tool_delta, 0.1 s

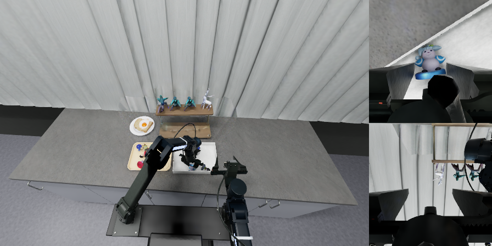R 209 711 347, -1 6 100, -100 1 -1, 84. L 46 959 407, 14 97 -21, -82 23 53, 48. Camera 987, 0 77 63, 100 0 0

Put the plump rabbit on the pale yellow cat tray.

R500500500 L501500501500500499458
